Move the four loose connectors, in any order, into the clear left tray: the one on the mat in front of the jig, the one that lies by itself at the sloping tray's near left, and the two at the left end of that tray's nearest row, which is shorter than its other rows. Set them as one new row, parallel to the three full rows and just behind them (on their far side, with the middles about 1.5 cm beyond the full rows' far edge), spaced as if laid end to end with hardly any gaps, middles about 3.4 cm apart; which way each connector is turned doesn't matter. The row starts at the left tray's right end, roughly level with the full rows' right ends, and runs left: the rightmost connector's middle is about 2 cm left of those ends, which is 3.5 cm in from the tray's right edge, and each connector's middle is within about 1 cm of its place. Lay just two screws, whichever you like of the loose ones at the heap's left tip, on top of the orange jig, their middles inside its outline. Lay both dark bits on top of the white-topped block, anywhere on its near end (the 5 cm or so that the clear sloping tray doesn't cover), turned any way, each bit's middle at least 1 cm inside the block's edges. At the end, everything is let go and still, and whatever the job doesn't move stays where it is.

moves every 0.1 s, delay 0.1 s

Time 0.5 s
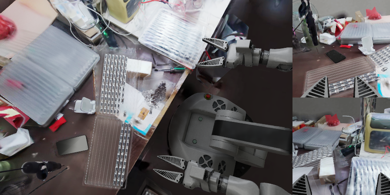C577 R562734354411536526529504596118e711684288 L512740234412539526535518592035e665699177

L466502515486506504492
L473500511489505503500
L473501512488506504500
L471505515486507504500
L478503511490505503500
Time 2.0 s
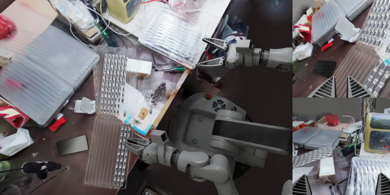C577 R562734354411536526529504596118e711684288 L480753257423558525563563546019e586712170

L474501511487507491500
L480507517488508488500e448486531
L481509521489509486500e442473529
L478504519490508487500
L478502517491507488500
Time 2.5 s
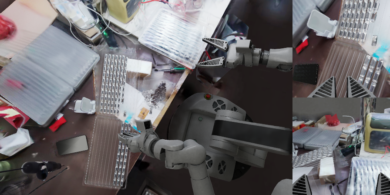C577 R562734354411536526529504596118e711684288 L474760265442579521581554523019e560703181

L482504518493507488500
L485506521494508487500
L491510524495506485500e465464534
L493512525496503483500e466462541
L490508525497501484500
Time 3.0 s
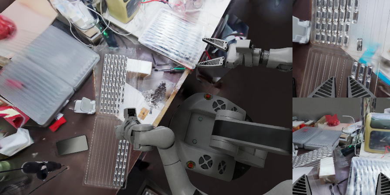C577 R562734354411536526529504596118e711684288 L471769274469594516595531507019e541687196

L496511529497501484500
L505514528497501485500
L508511525498501488500e490475545
L506508520499501491500
L501504515499501494500
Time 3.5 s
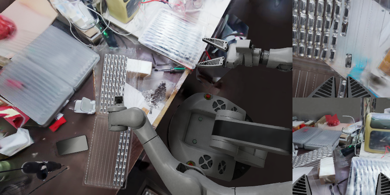C577 R562734354411536526529504596118e711684288 L473778284494599511600505505019e533675219

L502503510500501497500
L505503509500501498500e498488511
L506505507e498487509
L500500505
L500500504500499500500
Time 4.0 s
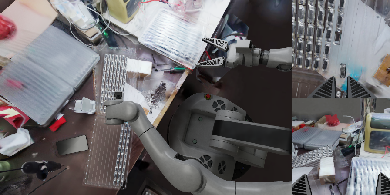C577 R562734354411536526529504596118e711684288 L475780289500600510600500503019e532670228

L503502504
L503503504500500499500
L503503504e499489509
L504503504500501499500e499488509
L496496502
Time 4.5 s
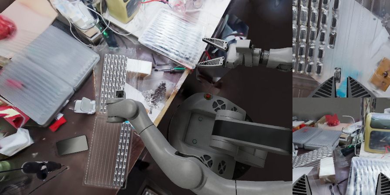C577 R562734354411536526529504596118e711684288 L477782290501600509600498504019e532668231

L497498501
hold
hold
hold
L499503503503502499500
L499507503505503499500
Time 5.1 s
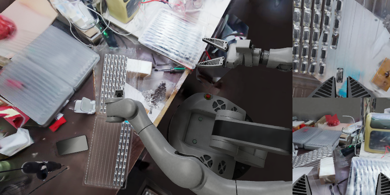C577 R562734354411536526529504596118e711684288 L476782291501599511600498502019e532667230

L498509501506504500500
L499509501507504500500
L500507500504502500500
L501507498e499496499
L501505500e499493504
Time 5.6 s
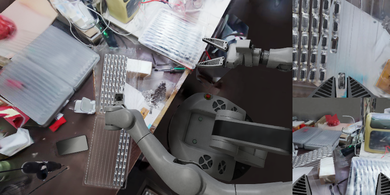C577 R562734354411536526529504596118e711684288 L476786292502598518600498498019e532669225

L495499499
L497499499500500500491
L499500500500500500491
L500500501500500500493
hold
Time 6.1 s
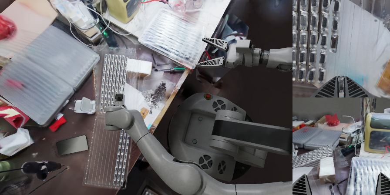C577 R562734354411536526529504596118e711684288 L476786292502598518600498498008e532668227

hold
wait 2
L500500500500500500492
L500500500500500500492
L500495499500500500493
L500490498
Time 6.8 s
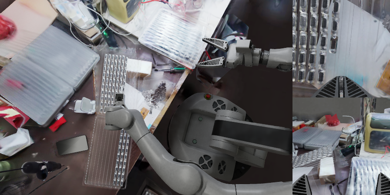C577 R562734354411536526529504596118e711684288 L476786292502598518600498497006e532667226

L500482496
L500477496e496481491
L499484497e497484495
L493490498
L497497499
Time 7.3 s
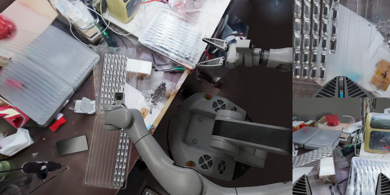C577 R562734354411536526529504596118e711684288 L476779292502598518600498497006e530663224

hold
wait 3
L495497490497502501493
L490493482494503502493
L484496478491505505493
L484501479491506505493
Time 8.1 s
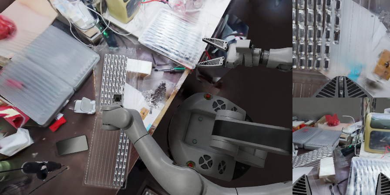C577 R562734354411536526529504596118e711684288 L472778285500599510600501494006e530660226

L489503486493505504493
L491506492496503502493e502496513
L494510495497502501493e502498514
L493508497498502502493
L497508499499502502493
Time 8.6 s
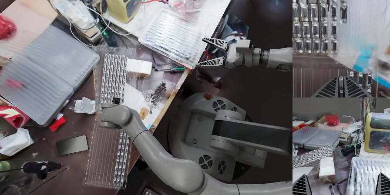C577 R562734354411536526529504596118e711684288 L469781279496600502599504490006e531659231

L498508498499502501493
L499506498e502499508
L499505500e502499508
L497502503
L499504503
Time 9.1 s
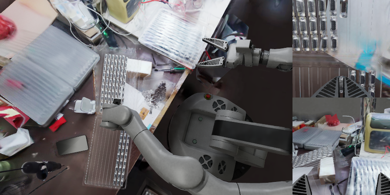C577 R562734354411536526529504596118e711684288 L468785278496600501599504489006e532660233

L500506502
L499506502
L499504502
L499502502
hold
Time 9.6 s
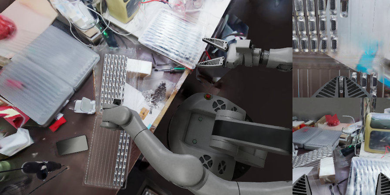C577 R562734354411536526529504596118e711684288 L468787278496600501599504489006e532661234

L499500501500501500514
Le501496505
hold
L498497503500500501492
L500499502500500500491
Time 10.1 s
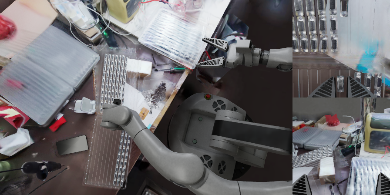C577 R562734354411536526529504596118e711684288 L468787278495600501599505488017e532660235

L501501499500500500495
L501501498
hold
hold
hold
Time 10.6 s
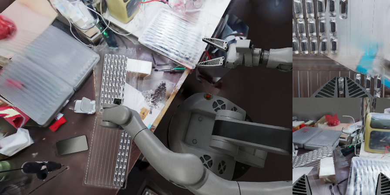C577 R562734354411536526529504596118e711684288 L468787278495600501599505487009e532660235

hold
L500493500
L500486501
L503480514503501499500
L506478527506501499500
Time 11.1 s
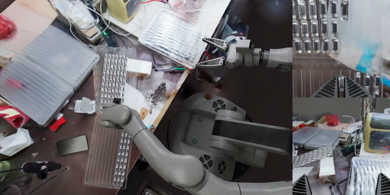C577 R562734354411536526529504596118e711684288 L468782280496600502599505488009e532658234

L506481535509501499507
L505487535509502499507
L505492531508502498500
L506497529507502498500
L506500525505502499500
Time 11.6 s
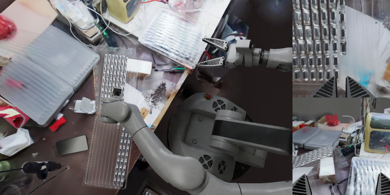C577 R562734354411536526529504596118e711684288 L470776296498599516599504486015e531656233

L506502522504502499500
L505502519504501499500
L505502515503501499500
L504504511
L503505509
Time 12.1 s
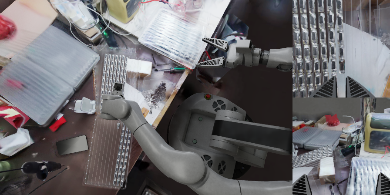C577 R562734354411536526529504596118e711684288 L472777303499598520599504486015e532657237

L503505508
L503504507
L502504507
L502504506501501500500
L503505506e501501502
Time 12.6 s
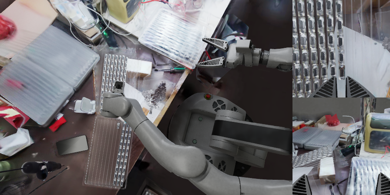C577 R562734354411536526529504596118e711684288 L472779305499598521599504486015e533658240

L502503504
L501502503
L501501502
L502501502
L502501502
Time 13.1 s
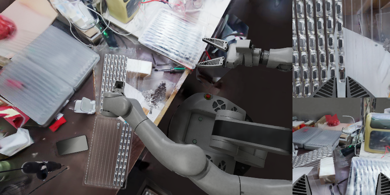C577 R562734354411536526529504596118e711684288 L472779306499598521599504486015e534659241

L502501502
L502501501
L501500501
hold
hold
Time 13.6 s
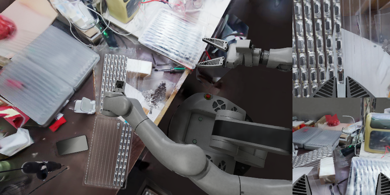C577 R562734354411536526529504596118e711684288 L473779306500598522599504485015e534659241

hold
hold
L501503501502500501500
L501505503503500503500
L500506500502500503500
L501506499502500503500
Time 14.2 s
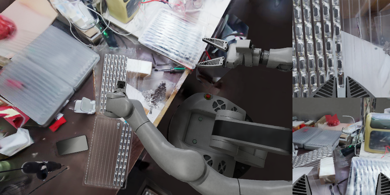C577 R562734354411536526529504596118e711684288 L473781308497597524598507484015e533660237

L500505499
L500505497
L499503499
L498502500
L498500501500499500494
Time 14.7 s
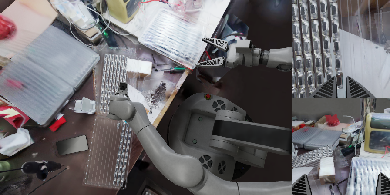C577 R562734354411536526529504596118e711684288 L474783308495597526598509484015e532661233

L498500501500500500494
L499499501500500500494
L499499500
L499499500500500500492
L499499500500500500492
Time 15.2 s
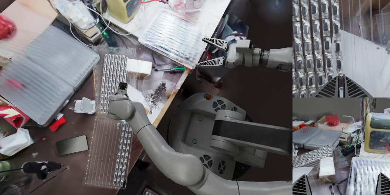C577 R562734354411536526529504596118e711684288 L473783308496597526598509485007e532661234

L499495499500500500493
L499490498
L498482497
L498476496
L498483498
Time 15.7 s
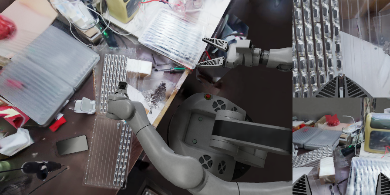C577 R562734354411536526529504596118e711684288 L473777308496597526598509484007e531659232

L498493498
hold
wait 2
L497496485498499500493
L495493471496498500493
L493494461494498500493
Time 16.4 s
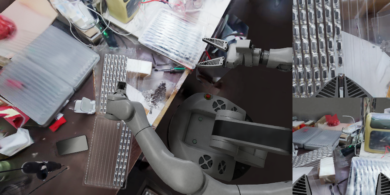C577 R562734354411536526529504596118e711684288 L473775303496597523598508485007e530656229

L492497460493498500493
L491498460492498500493
L493498473494499500493
L493500474495499500493
L493504468494498500493
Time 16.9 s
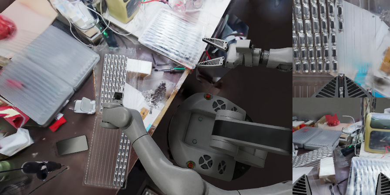C577 R562734354411536526529504596118e711684288 L470774288496599513599506486007e530653225

L492506462493498500493
L493504472495498500493
L494508479
L495513481
L496516481
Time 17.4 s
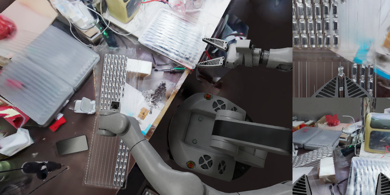C577 R562734354411536526529504596118e711684288 L467778274496600506599504488006e529653222

L497514486
L498511488499501501493
L498507491
L499507496
L498508498
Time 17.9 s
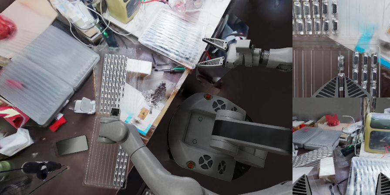C577 R562734354411536526529504596118e711684288 L467782269496600505599505488006e529656220

L499508499
L499507500
L499507500
L499507500
L499506500
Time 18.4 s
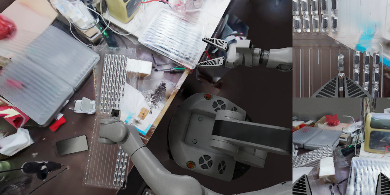C577 R562734354411536526529504596118e711684288 L467785269496600505599505488006e529657220

L499504500
L499502500
L498501500500500500514
hold
hold
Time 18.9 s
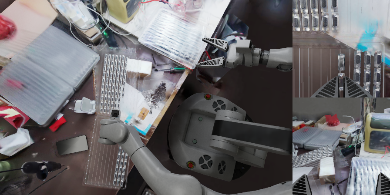C577 R562734354411536526529504596118e711684288 L466786268496600505599505489012e530658221

L501501501500501500493
L500500501500501500491
L500500501500500500494
hold
hold
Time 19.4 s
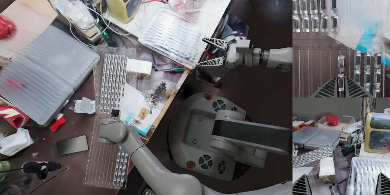C577 R562734354411536526529504596118e711684288 L467786269496600505599505488009e530658221

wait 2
L500491500
L501481501
L503470517502501501500
L505465532505501501500
L505471539506501500506
L504481535505501500506
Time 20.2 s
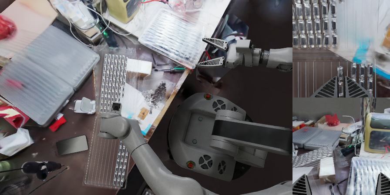C577 R562734354411536526529504596118e711684288 L468775277495599509599506487010e529653220

L506487536505501500500
L504492525504501500500
L504495526504501501500
L505497532505501501500
L509498538505501500500
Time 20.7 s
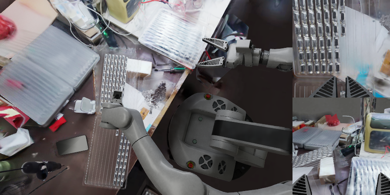C577 R562734354411536526529504596118e711684288 L470770294495598518599508486015e530652224

L506500526503501499500
L505505524503501500500
L505507527503501500500
L507508527503501500500
L506507523503501500500
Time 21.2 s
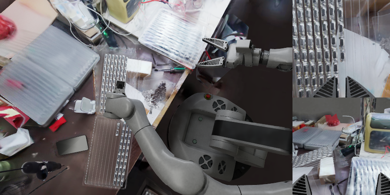C577 R562734354411536526529504596118e711684288 L472771305495597522599509486015e531654230

L505506517
L503507512
L502507510
L502507508501501500500
L501506506e501507502
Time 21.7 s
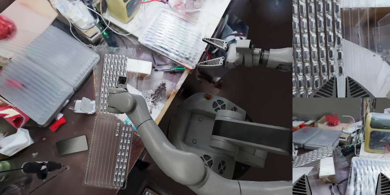C577 R562734354411536526529504596118e711684288 L474775311495597524599509486015e532657235

L500505505
L503507504
L502505504
L501504504
L501503504
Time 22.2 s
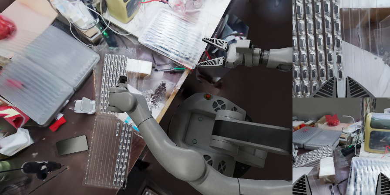C577 R562734354411536526529504596118e711684288 L474777313495597525599509485015e533659237

L501502503
hold
hold
hold
hold
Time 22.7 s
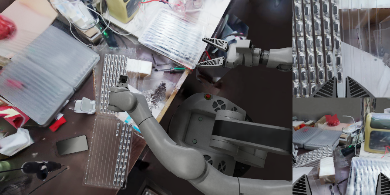C577 R562734354411536526529504596118e711684288 L474778314495597525599509485015e533660239

hold
L499502502
L499505503499500498500
L501506504498500497500
L502505506498501497500
L503504506
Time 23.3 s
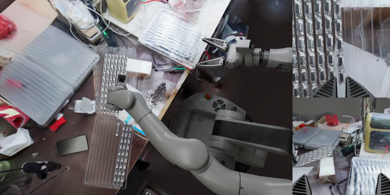C577 R562734354411536526529504596118e711684288 L473780314497597523599506485015e536660246

L504504505e507502513
L503503502e502502502
L503504500
L502502501500500499495
L501501501500500499495
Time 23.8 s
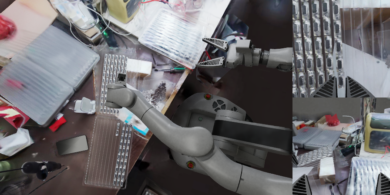C577 R562734354411536526529504596118e711684288 L474781315498597523599506484014e540662253

L500500501500500500494
hold
L500500501500500499492
L499500500500500499494
L500495499
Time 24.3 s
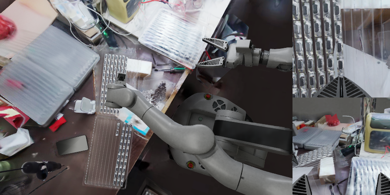C577 R562734354411536526529504596118e711684288 L474781316498597523599506484001e541661255

L500491498
L499482498
L498476498
L498483497e480487466
L498493496e484492472
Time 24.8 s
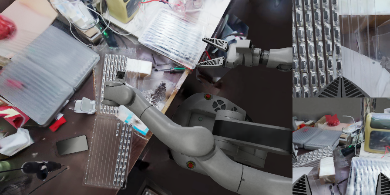C577 R562734354411536526529504596118e711684288 L474775316500597523598504483000e539658253

L496498493
L497498498
L498499499
L498499499
L498499499
hold
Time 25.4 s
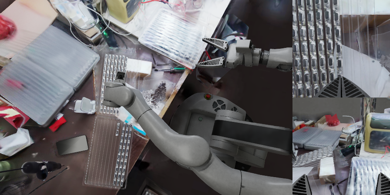C577 R562734354411536526529504596118e711684288 L474774315499597523599505484000e536657247

hold
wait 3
L500504500500500500514e500502499
L499507500500500500514e502504503
L501513500500500500512
L502514501
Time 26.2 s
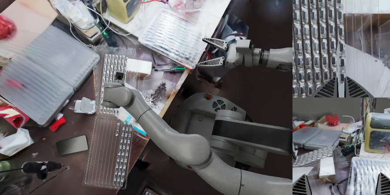C577 R562734354411536526529504596118e711684288 L473775315498597523599505485011e537658248

L501509501
L501507501
L500507501
L499506501e508501514
L501505501e508501513
